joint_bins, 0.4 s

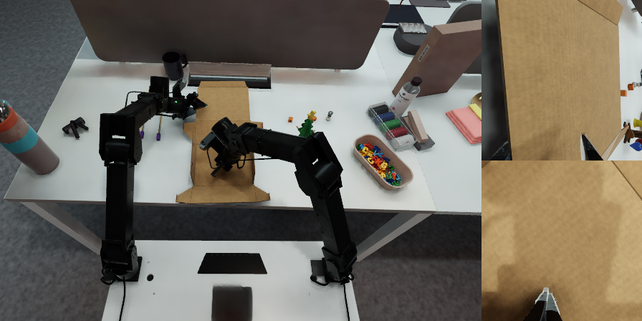R joints 44 123 90 -36 -2 -10, 349 38 16, 21 28 -94, 80 -60 0, 0. L joints -5 138 108 -16 45 -30, 576 129 56, 42 -74 -52, -9 -61 79, 41. Camera -182 -1 871, 54 -2 -84, 0 -100 3

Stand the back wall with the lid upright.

128 128 129 128 128 128 1 135 114 108 143 169 158 116
